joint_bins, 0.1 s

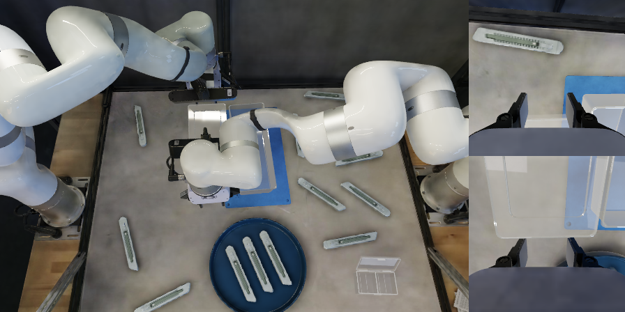R joints 8 45 -6 107 2 62 91, -26 116 86, 3 -1 -100, 5 -100 1, 50. L joints 15 17 21 62 -13 45 134, 295 132 88, -3 0 -100, 5 -100 0, 50. Camera -323 60 978, 43 -1 -90, -3 -100 -1

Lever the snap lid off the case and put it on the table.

128 132 128 132 128 128 128 144 128 129 128 125 127 125 129 143
